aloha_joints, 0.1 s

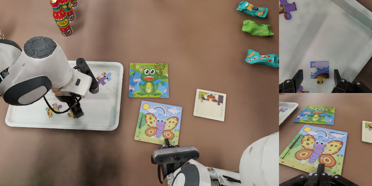R joints 72 24 9 -140 -95 129 157, 216 -86 20, 76 11 -64, 14 -99 -1, 0. L joints -14 12 -26 -148 13 157 7, 331 237 39, -3 1 -100, -84 -55 2, 62. Camera 8 -14 861, 42 3 -91, 4 -100 -1
[-0.236, 0.206, -0.453, -2.578, 0.226, 2.738, 0.118, 0.71, 1.252, 0.417, 0.158, -2.446, -1.652, 2.244, 2.738, 0.00]

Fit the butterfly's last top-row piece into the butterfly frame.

[-0.259, 0.212, -0.427, -2.601, 0.277, 2.786, 0.072, 0.71, 1.257, 0.465, 0.158, -2.431, -1.654, 2.235, 2.767, 0.00]
